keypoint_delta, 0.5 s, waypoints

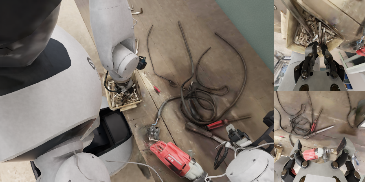R 334 555 30, 44 82 36, 65 -1 -76, 120. L -48 707 246, 2 100 -6, 77 -5 -64, 11. Camera 775, 0 94 33, 100 0 0

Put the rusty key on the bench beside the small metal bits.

L503512500496500503503499497
